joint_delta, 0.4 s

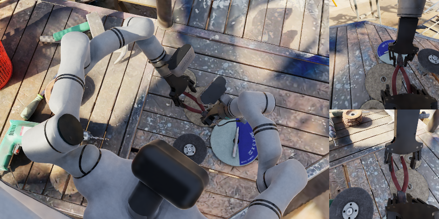R joints 73 112 -116 -40 -106 -68 129, 387 50 94, 1 39 -92, 100 -6 -1, 33. L joints -51 -84 130 42 65 67 -90, 397 140 106, 2 -57 -82, -100 -4 0, 63. Camera -74 -106 1360, 29 21 -93, 58 -81 0

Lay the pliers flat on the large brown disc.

R500500500499500501501467 L523616472570466575483501
